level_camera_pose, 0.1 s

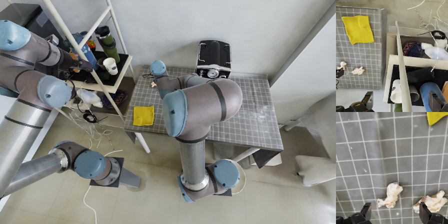R -41 830 684, 10 92 39, -97 0 24, 78. L -412 496 514, 4 87 49, -100 0 8, 88. Camera 930, -3 87 49, 100 4 0
R490708421510592539403500524078 L397624378504587549400500508088

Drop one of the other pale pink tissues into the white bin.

R491721427510592539403500524078
